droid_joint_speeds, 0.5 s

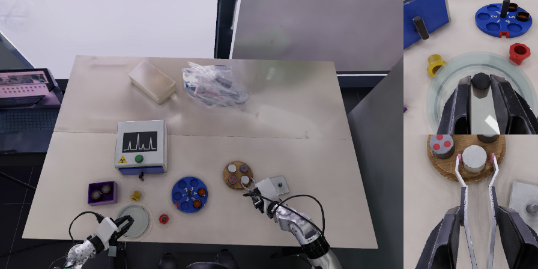R joints -21 -66 11 -22 82 62 -11, 297 -179 53, 56 29 -77, 45 -89 -2, 32. L joints 3 106 -66 -3 -80 -60 -33, 204 249 72, 66 -62 -43, -68 -73 1, 17. Camera 78 15 985, 43 0 -90, 2 -100 0

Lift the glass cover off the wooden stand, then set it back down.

[0.01, -0.01, 0.00, 0.01, -0.01, -0.01, 0.00, 0.66, 0.00, 0.00, 0.00, 0.00, 0.00, 0.00, 0.00, 1.00]
